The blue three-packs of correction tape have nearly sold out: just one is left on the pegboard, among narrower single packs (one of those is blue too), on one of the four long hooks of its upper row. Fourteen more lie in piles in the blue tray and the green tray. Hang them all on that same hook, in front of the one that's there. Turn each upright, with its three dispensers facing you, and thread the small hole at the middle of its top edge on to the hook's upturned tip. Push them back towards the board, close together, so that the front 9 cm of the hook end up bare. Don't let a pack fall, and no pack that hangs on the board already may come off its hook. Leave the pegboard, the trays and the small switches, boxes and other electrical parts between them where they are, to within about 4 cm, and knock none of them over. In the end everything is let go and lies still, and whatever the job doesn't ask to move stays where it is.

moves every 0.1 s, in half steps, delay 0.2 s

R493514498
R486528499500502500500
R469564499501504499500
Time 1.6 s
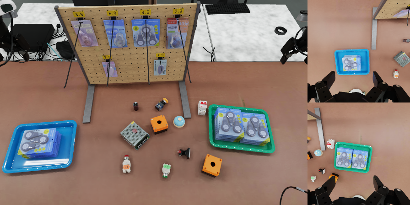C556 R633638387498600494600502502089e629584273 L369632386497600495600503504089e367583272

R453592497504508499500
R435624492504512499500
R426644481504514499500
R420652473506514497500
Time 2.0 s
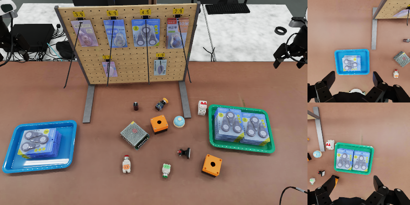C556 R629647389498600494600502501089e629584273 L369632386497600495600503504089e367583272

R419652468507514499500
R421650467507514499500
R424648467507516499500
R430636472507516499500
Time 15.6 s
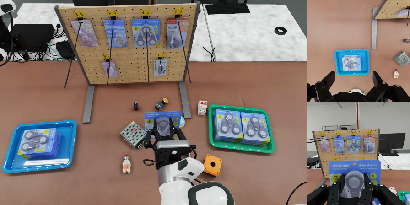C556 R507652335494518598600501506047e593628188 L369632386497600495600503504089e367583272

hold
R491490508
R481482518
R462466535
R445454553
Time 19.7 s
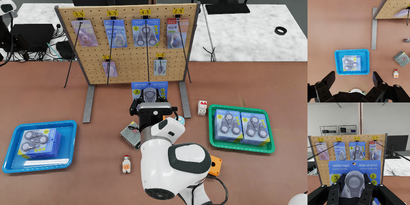C556 R495641359496518598600500504047e575622207 L369632386497600495600503504089e367583272

R494498508
R494498508
R494498508
R497500508
R498500507
hold
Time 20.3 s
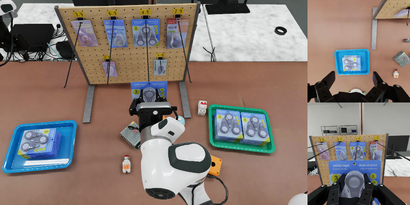C556 R495641359495518598600500505047e575622207 L369632386497600495600503504089e367583272

hold
hold
hold
R497504503 L499510496500506500500
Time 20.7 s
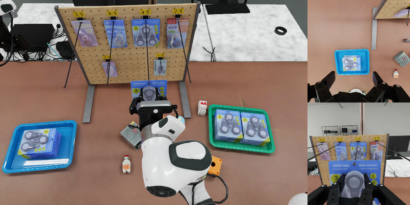C556 R495641360495518598600500506047e574622208 L369632386497600495600503504089e367583272

R494508508503500500490 L499520490500512500500
R493508522508502500490 L495542477501528499500
R494504535517502501490 L493562466501540499500
R494500544523502501490 L488584446503556497500
R497500547528502501490 L485596430503564497500
R500500533527504500490 L482604419504570496500
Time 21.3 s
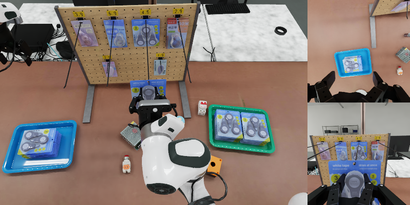C556 R494642363494517598600500507047e572623209 L369638385497600494600503491089e368582270

R503498519521504499490 L482608413504572496500
R503498506517504501519 L487610412506574495500
R503498500511504500519 L490610412505574493500
R504498483510502502519 L492608415505576493500
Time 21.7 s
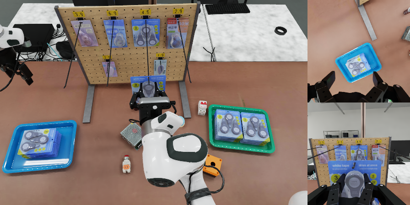C556 R494642368494510599600499506047e567630211 L366654377496600495590502457089e368581260

R504500469508502503512 L494608416505576493500
R516504444506504503500 L493606419505574493500
R530510423503504503500 L492606420506574495500
R581532431490508504505 L492604423506574495500
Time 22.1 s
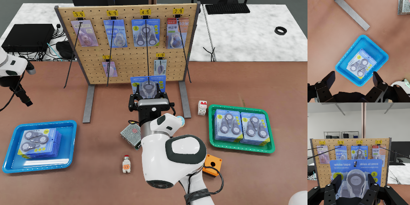C556 R493642366493509599600498507066e567631209 L364672367497600496567499426089e367581251

R625548447477510505505 L492602423506576495500
R663564467464510506508 L492594429506570495500
R678582481453510505500 L491586435507564496500
R678598483443506503508 L492574450507548499500
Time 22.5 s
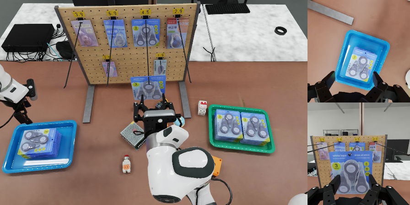C556 R501646358495513599600499505070e575629202 L363690358499600497535497407089e366581246

R672608483439502505500 L495566462506536500500
R666614480436500504508 L498548474506524500500
R662618478438500503500 L499536484504516502500
R658618480438500503507e635382566 L499520493504510502500
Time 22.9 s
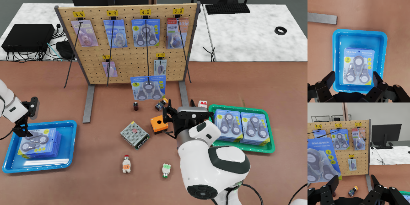C556 R524654357500530595600501500078e587616200 L362701351501600498515498401089e364581245

R652616482440500503500 L497510497504506502500
R648610489442502505507 L496504498503506500500
R646606496443502506500 L494502500
R644602503445504505500 L496502498
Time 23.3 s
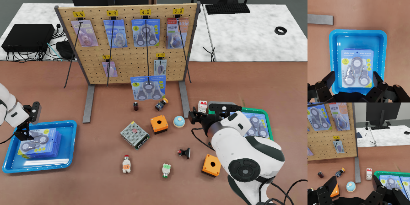C556 R553670357501558581600502498086e607597210 L362706350501600499511499401089e364581245

R641600509445504505500 L497502500
R637598518445506505500
R632594525446506506500
R629592534446504506500
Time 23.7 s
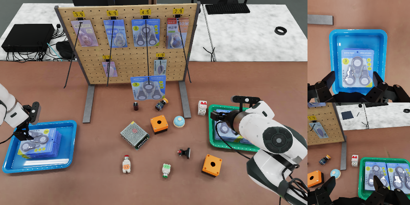C556 R578683360502577564600502495089e621587223 L362706350501600500509500400089e363581245

R626586542447504505500
R622582550447504505500
R621582555449504506500
R618582557449504506500
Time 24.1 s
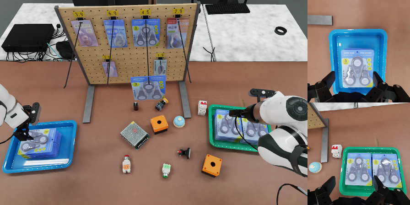C556 R599695364502589545600501492089e629583237 L362706350501600500508500400089e363581245

R616582559449504506500
R602576558452504506500
R590570556457504507500
R556568546467502506500
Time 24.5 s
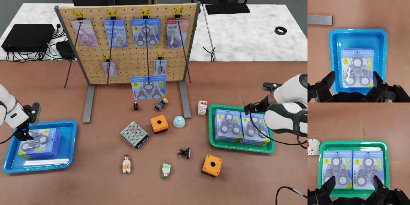C556 R625708371503598519599499488089e631582259 L362706350501600500508500400089e363581245

R531566534476502506500
R503554519486500508500
R488540508490500509500
R481518503494500508500
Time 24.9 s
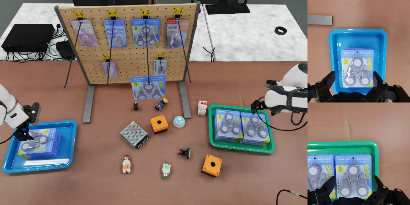C556 R637718377504600504599497487089e629585277 L362706350500600500508500400089e363581245

R479500503497500508500
R476492503500500508500
R476490500500500508500
R476492500498500510500
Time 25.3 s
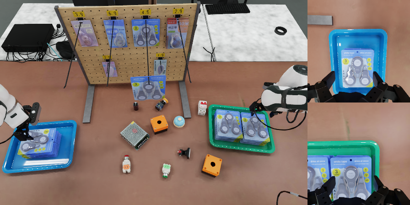C556 R639724378504600500599496487089e628587283 L362706350501600500508500400089e363581245

R476492500498500510500
R477492499500500508500
R485494498
R490496495
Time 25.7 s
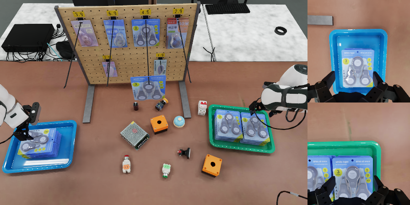C556 R637724379502600501599498487089e628587283 L362706350501600500508500400089e363581245

R496496496
R500496497
R500496497
R500496497
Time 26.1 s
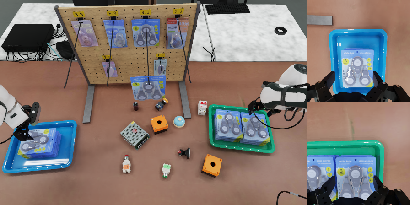C556 R636723379500600500599500488089e628587283 L362706350501600500508500400089e363581245

R500496497
R500496497
R500496497
R500496497
hold
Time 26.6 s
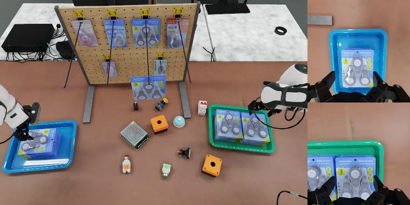C556 R636723379500600500599500487089e628587283 L362706350501600500508500400089e363581245

hold
hold
R500502497
R500502497
